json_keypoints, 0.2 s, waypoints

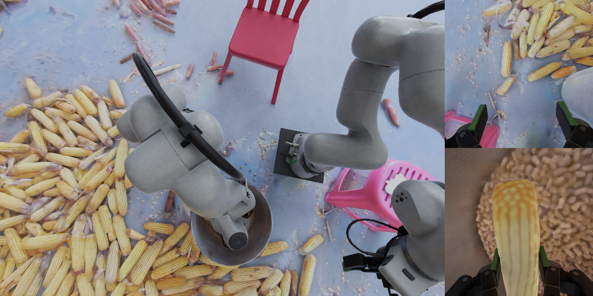R 284 -23 73, -23 -21 -95, 67 67 -31, 51. L 348 386 503, 45 -1 -89, 0 -100 1, 91. Camera 212 -40 1145, -20 -4 -98, -21 98 0
{"right": {"points": [312.0, 1.6, 186.9, 260.4, -46.7, 83.7, 308.1, 0.7, 61.8]}, "left": {"points": [293.4, 387.7, 609.9, 347.9, 330.9, 503.7, 347.8, 441.7, 502.2]}}

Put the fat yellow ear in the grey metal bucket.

{"right": {"points": [315.2, 5.4, 180.6, 275.4, -26.3, 70.8, 296.0, -5.3, 61.6]}}
